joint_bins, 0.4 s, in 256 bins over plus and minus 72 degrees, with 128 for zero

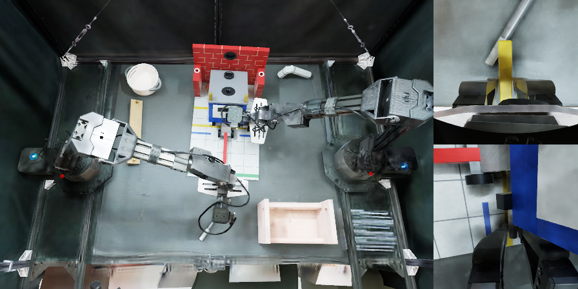R joints -18 7 35 -15 31 0, 139 -116 23, 22 23 -95, 97 -10 20, 11. L joints -10 33 -9 -4 65 84, -96 -16 21, -6 -1 -100, 7 100 -2, 16. Camera -256 16 965, 33 -1 -95, -1 -100 1

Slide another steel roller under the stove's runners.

128 128 128 127 127 129 0 128 128 128 128 128 128 0
